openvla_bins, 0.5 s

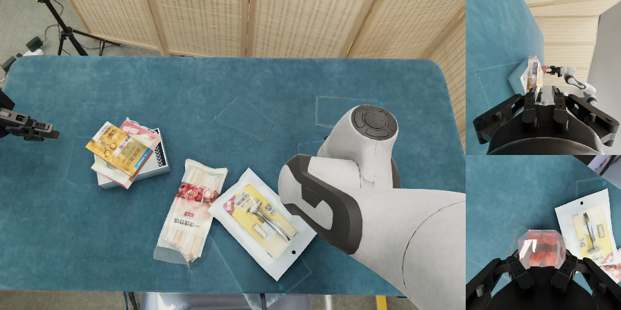R 212 70 781, -1 37 93, -90 41 -17, 80. L -457 -59 781, 98 17 7, 12 -35 -93, 34. Camera 844, 0 -37 -93

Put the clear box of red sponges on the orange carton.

129 121 111 128 128 128 120 128 128 128 128 128 128 102
